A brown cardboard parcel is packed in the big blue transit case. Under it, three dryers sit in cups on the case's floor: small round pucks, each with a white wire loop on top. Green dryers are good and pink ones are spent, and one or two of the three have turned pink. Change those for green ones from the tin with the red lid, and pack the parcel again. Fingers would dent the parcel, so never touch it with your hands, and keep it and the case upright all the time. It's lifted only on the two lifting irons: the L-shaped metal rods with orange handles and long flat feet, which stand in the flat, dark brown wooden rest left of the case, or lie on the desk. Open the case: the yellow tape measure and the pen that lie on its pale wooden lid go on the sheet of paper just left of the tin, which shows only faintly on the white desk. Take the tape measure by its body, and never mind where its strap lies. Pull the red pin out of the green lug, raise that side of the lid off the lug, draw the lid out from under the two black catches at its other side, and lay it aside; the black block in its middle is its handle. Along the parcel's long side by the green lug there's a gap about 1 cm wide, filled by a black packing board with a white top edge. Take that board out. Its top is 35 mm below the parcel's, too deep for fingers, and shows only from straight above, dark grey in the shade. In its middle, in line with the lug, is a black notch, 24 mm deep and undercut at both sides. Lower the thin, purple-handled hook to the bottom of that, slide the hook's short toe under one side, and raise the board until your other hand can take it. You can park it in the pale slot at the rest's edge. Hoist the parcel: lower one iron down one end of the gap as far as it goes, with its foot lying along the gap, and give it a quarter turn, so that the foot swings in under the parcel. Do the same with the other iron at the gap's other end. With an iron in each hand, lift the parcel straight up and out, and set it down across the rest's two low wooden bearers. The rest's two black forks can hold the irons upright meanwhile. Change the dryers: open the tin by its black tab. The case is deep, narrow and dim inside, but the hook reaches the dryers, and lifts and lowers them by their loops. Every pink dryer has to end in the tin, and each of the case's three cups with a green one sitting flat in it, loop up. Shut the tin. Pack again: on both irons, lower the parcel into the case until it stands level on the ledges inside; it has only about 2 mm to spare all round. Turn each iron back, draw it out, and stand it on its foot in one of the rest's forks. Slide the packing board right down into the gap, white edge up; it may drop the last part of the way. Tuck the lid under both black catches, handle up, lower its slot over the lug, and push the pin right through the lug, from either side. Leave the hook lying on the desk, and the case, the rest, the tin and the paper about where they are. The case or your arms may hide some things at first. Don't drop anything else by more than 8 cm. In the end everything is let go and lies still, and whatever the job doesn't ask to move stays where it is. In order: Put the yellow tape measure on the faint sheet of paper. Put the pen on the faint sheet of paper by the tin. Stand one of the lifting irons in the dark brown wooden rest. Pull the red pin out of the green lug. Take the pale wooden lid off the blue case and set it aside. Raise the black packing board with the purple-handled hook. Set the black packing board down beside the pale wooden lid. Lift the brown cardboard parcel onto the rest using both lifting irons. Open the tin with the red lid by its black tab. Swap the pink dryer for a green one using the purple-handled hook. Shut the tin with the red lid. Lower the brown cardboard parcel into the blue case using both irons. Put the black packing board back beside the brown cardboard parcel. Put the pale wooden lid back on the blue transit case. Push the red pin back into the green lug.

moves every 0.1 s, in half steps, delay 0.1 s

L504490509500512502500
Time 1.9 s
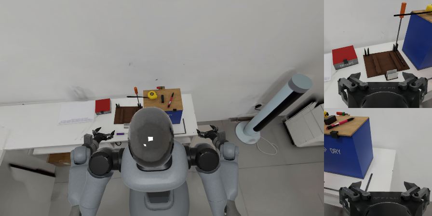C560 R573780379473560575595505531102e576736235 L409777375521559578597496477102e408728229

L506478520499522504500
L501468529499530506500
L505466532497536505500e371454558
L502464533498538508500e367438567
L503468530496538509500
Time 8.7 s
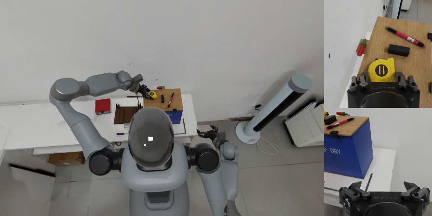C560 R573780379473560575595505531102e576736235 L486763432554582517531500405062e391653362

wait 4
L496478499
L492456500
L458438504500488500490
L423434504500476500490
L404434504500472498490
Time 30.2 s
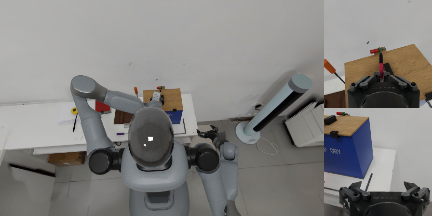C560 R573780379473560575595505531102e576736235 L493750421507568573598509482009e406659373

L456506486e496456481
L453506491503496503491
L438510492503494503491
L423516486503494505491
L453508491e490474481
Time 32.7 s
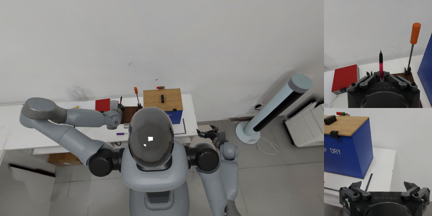C560 R573780379473560575595505531102e576736235 L423770420493568573599512499009e368656336

L449518506500494498491
L441522507501494496491
L426528507499494496491
L452518505
L449516506500494498491
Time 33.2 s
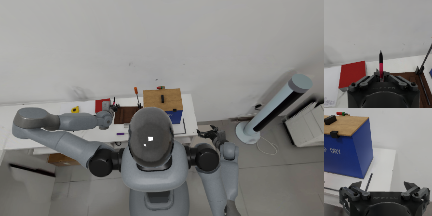C560 R573780379473560575595505531102e576736235 L410775421492568573600509502009e362659327

L441522507501496496491
L425528505501494496491
L448518504502494499491
L451518507502494499491
L442524509501496496491
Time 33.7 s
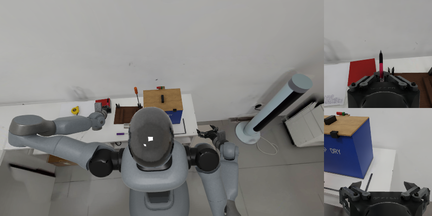C560 R573780379473560575595505531102e576736235 L398780422492568573600505505009e359663320

L424530507501494496491
L447516506
L449518508500496498491e499502498
L441522513499496496491
L423530511499494498491
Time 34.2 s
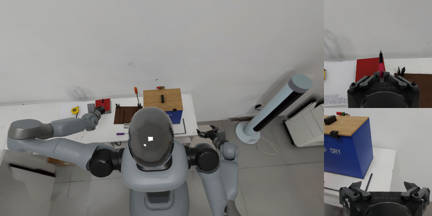C560 R573780379473560575595505531102e576736235 L384786424493568573600501508009e357666317

L449520506
L449522506498496500491
L442526511496496499491
L425528515496494499491
L450516513
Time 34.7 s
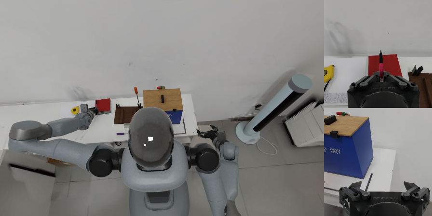C560 R573780379473560575595505531102e576736235 L370793426492570571599500511009e357669318

L450518513498496500491
L445528516496496499491
L428532518496494501491
L452518513
L454520514498498501491
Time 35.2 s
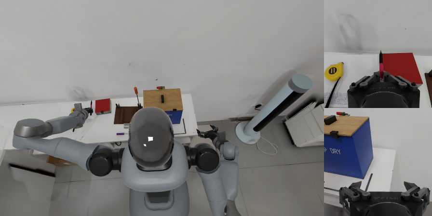C560 R573780379473560575595505531102e576736235 L357800429490572569599499515009e357672322

L449530517496498499491
L434536519496496501491
L454522514
L459526515498498501491
L457540517496496499491
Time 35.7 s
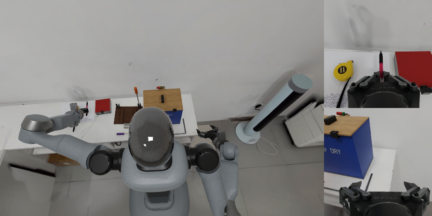C560 R573780379473560575595505531102e576736235 L347808432490575566599498516009e360676330

L447546516496496501491
L460530513
L477526511498498501491
L490532508
L494532507
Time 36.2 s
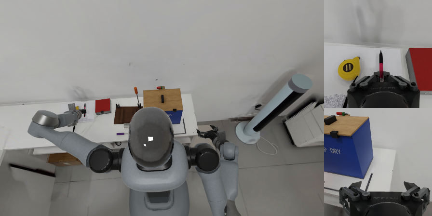C560 R573780379473560575595505531102e576736235 L339818434489577563598499519009e363682338

L491526504
L494516507500500502491
L498514508e513506524
L501512506e513506522
L500512502
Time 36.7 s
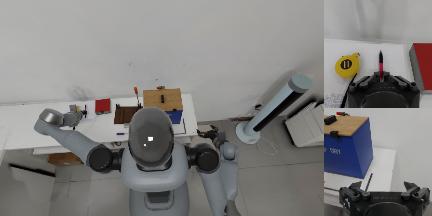C560 R573780379473560575595505531102e576736235 L338823434489577563598499519009e365686343

L496512499
L501510504
L503508507
L503506507
L501502504e509500514
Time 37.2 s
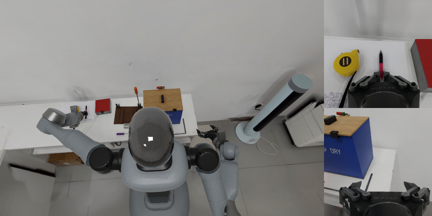C560 R573780379473560575595505531102e576736235 L338826434488577562598500519009e366688345

L501500504e509498512
L501498504
hold
hold
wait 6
L500500500500500500519
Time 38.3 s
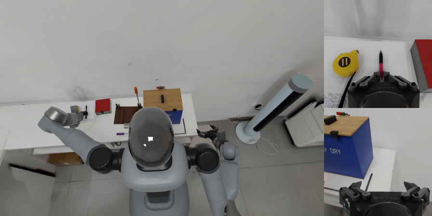C560 R573780379473560575595505531102e576736235 L338826434488577563598499519009e367688346

L500500500500500500519
L500500500500500500516
L500500500500500500505
hold
hold
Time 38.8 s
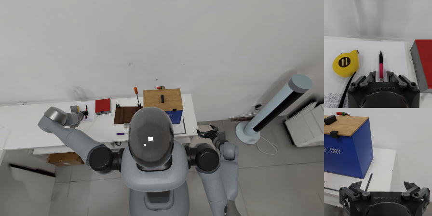C560 R573780379473560575595505531102e576736235 L338826434488577563598499519026e366686345

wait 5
L502482492
L504464484
L504448474
L508442467
L512438468
L514438466
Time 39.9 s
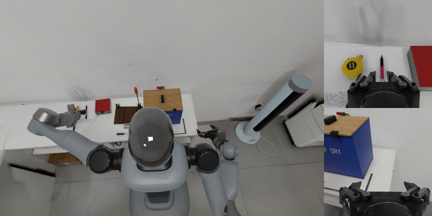C560 R573780379473560575595505531102e576736235 L338812430488577563598500519026e362676336

L520448468499494494500
L525456471500490490500
L537462472499490487500
L541466473499488487500e494468457
L556472470501484486500e496472464
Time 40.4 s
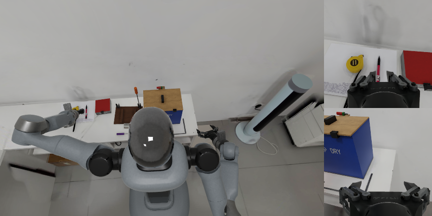C560 R573780379473560575595505531102e576736235 L343799423488577562596493527026e359667323

L566480464499484485500
L575484462498484483500
L553488476499488487500
L555496476501490488500
L561498467499486485500
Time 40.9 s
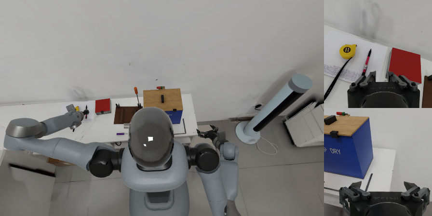C560 R573780379473560575595505531102e576736235 L356794416488578561590483540026e358661316

L575500460498486483500
L555500474498490489500
L553506474498492489500
L561508467499490487500
L572510457497488485500
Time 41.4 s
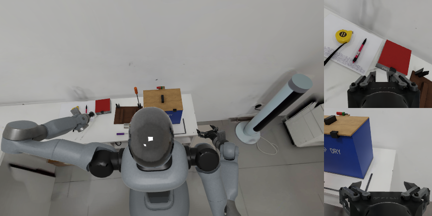C560 R573780379473560575595505531102e576736235 L370795409490580559582473550026e358660313

L552508469498492489500
L551510469498494491500
L556514462498492489500
L568518454497492487500
L549514466496494491500
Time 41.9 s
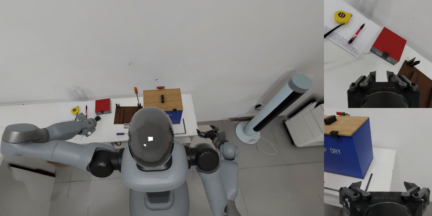C560 R573780379473560575595505531102e576736235 L383797400493582557575467557026e357662311

L549514466496496491500
L554518461496494489500
L565522452495494488500
L546516463496496493500
L549514468498498491500
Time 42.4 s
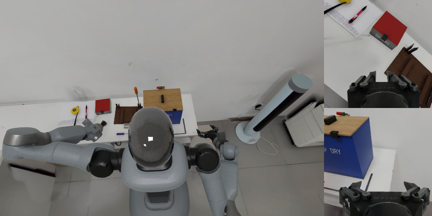C560 R573780379473560575595505531102e576736235 L395801391496584554570463562026e355668309

L557516466496496491500
L568520456495494488500
L549510475498496491500
L549512475496496491505
L560512473494494490505
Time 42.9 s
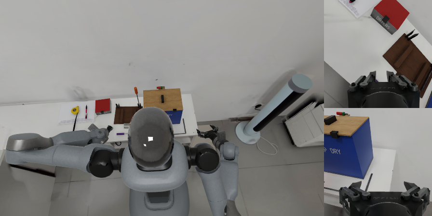C560 R573780379473560575595505531102e576736235 L407805383499586552564461566028e354678304

L572514466493494488500
L552508479496496491500
L553506484496494491500
L563506484494492490500
L578504481493492488500
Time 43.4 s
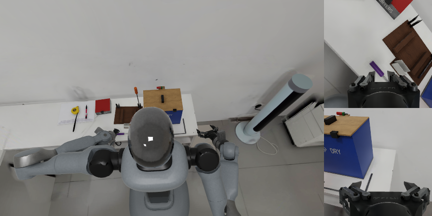C560 R573780379473560575595505531102e576736235 L421808377503589546557460572031e354699292

L556502489494494490500
L558502491493494488500
L566504491491492488500
L578504490491490488500
L555500494494492490500
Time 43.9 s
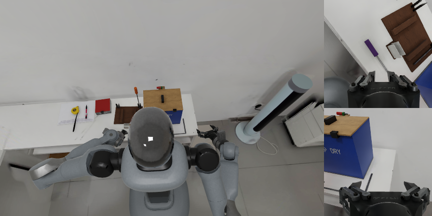C560 R573780379473560575595505531102e576736235 L437810373508592539547462580031e361722287

L556500497491492488500
L564504497487488487500
L576504499485488484500
L545502500492494490500
L545502502491492488500
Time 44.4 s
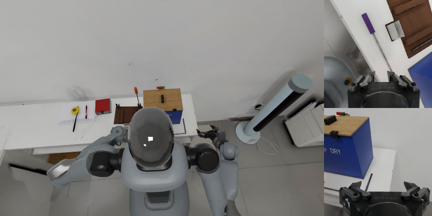C560 R573780379473560575595505531102e576736235 L451810373515594532536465586031e371739290

L562506500482486481500
L552504504487488485500
L546508507486488482500
L557510503479486477500
L555510513477482474500
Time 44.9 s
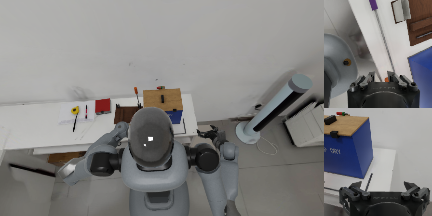C560 R573780379473560575595505531102e576736235 L466812372529594519521475594031e379749293

L550512514477482474500e530528519
L542514514477484474500e525522514
L538514515477484474500
L536514515478484472500
L529512515479484475500
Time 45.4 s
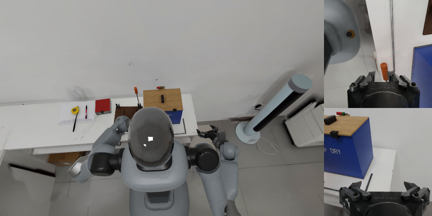C560 R573780379473560575595505531102e576736235 L479815375550586505503493600031e388757296

L514510510487490487500
L513510507489492487500e539526491
L519506508488492483500e548530487
L515508508487490485500
L511506507490492489500
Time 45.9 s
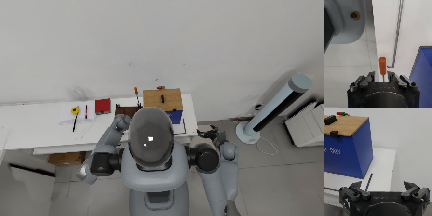C560 R573780379473560575595505531102e576736235 L483817377562578500494505600031e397763294

L506504501495496495500
L506504501495498495500e528514494
L509502504492496490500e534518494
L511504507492494490500
L507506506492494490500
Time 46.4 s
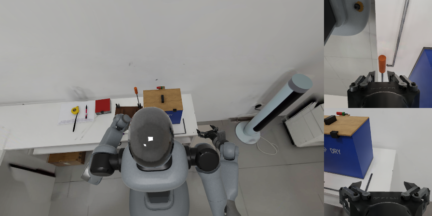C560 R573780379473560575595505531102e576736235 L485818377567574498491511599031e402766294

L508502502494496492500
hold
Le515506495
Le514506495
hold
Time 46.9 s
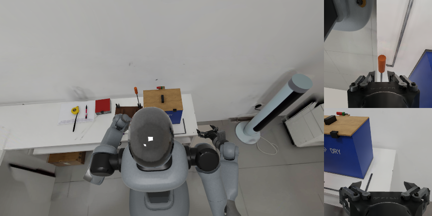C560 R573780379473560575595505531102e576736235 L486818378569572497490514598031e405767293

hold
hold
L506512499
L513524499
L517532498
L517532498
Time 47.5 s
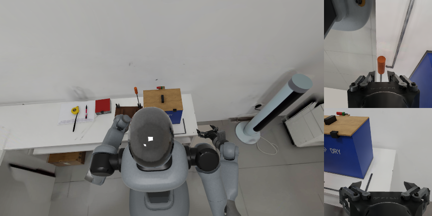C560 R573780379473560575595505531102e576736235 L488822378570572497489514598031e407768293

L515528497
L515524499e524508495
L508514500500500500469e518506494
L504504499500500498469
L498500500500500500479
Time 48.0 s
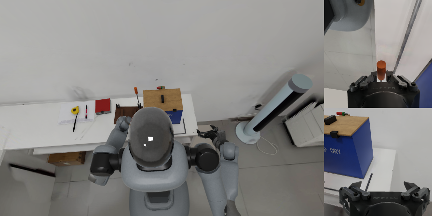C560 R573780379473560575595505531102e576736235 L490826378570572497490514598021e411769293

L500500500500498500479
L500500500500498500479
L500492500
L500482500
L500468498
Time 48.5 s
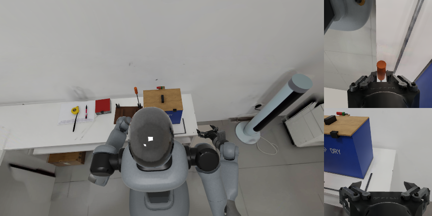C560 R573780379473560575595505531102e576736235 L491825377570571497489515598021e410769292

L499460498
L499462498
L499470498
L500484498
L500494500
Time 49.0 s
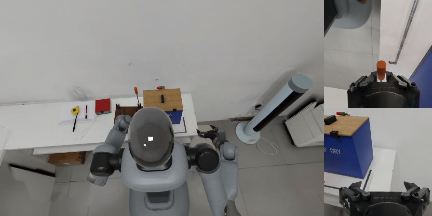C560 R573780379473560575595505531102e576736235 L491818377570572498489514598021e409768292

hold
hold
L500496500506504501490
L499494498514508503490
L499494494523514506490
L502492492531516507490
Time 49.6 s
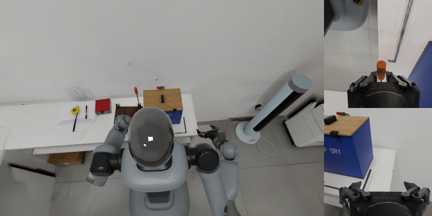C560 R573780379473560575595505531102e576736235 L490817376568573500494505600021e407767290

L502488492533518508490
L500486490533518508490
L498486491533518508490
L498486489533518508490e461476474
L496484493533518508490e458472476
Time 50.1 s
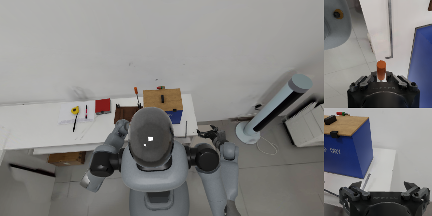C560 R573780379473560575595505531102e576736235 L489815375563576513510475596021e401763283

L494484490533518508490
L492482492535516508490
L488482491533516508490
L483478492533516508490
L478478497535516510490
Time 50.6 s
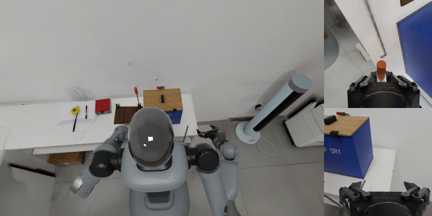C560 R573780379473560575595505531102e576736235 L485811374560575528527448581021e391755275

L472474497535516510490
L466472498533514508490
L454470502533512510490
L446468504535512510490
L443462505533512510490e441418478
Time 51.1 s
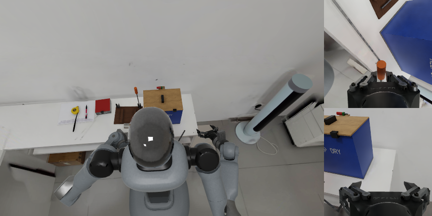C560 R573780379473560575595505531102e576736235 L474804375558569544541429557021e379741267

L439464504527512508490e444416485
L454470505521510507490
L447466508523510507490
L436452512529514509490
L433448515531518509490
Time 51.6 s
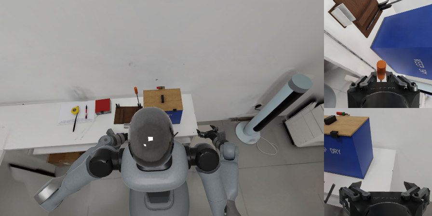C560 R573780379473560575595505531102e576736235 L459794377558562553552422534021e369722263

L443448515531520507490
L451450517529520507490e477438503
L459450517527522508490e474442514
L468450521527526508490
L472450524527526508490
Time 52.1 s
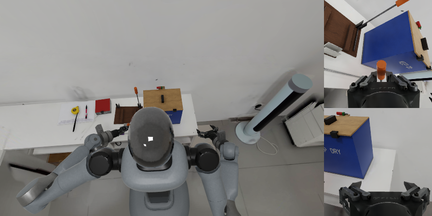C560 R573780379473560575595505531102e576736235 L449779381567550555560420500021e363707263

L472452530525526508490e474462541
L474450533523526507490e469454554
L470454540522528511490
L470454542522528511490
L467452552523528514490
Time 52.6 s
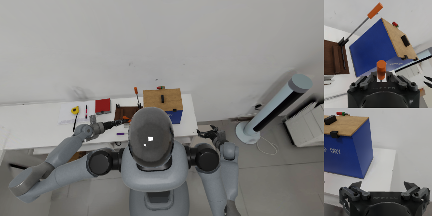C560 R573780379473560575595505531102e576736235 L443766389576545547562429467021e357699275

L464454555522528513490e479462573
L461452561521528515490e481456580
L457456562521526517490
L456456566519526515490
L453454569519526515490
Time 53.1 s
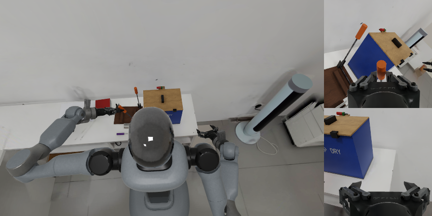C560 R573780379473560575595505531102e576736235 L435754403581547534557445439021e353690294

L453460569519524517490
L456464564517520516490
L464474549512516511490
L466474549512516511490
L460474554515518514490
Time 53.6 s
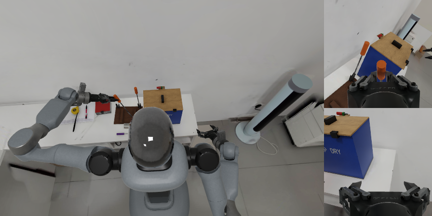C560 R573780379473560575595505531102e576736235 L426746416581553524549461422021e355680313

L466474549514516511490
L464480549511516513490
L461478552515520516490
L466478548514514511490
L464482549512514511490
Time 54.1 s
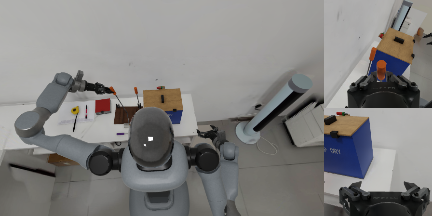C560 R573780379473560575595505531102e576736235 L419739429578559518538477410021e360672329

L459484554515520516490
L468482548513514513490
L465490545513514513490
L465500543513520515490
L476494540512514511490e537486554
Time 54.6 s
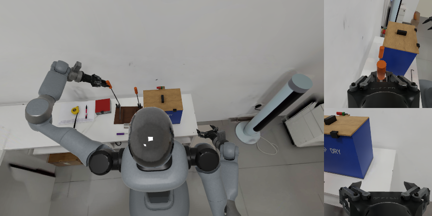C560 R573780379473560575595505531102e576736235 L412737440573567512523492403021e367669342

L477500527508508508490e525490533
L476512515506508510490
L487520511504508507490
L493524504503506503490
L495522503
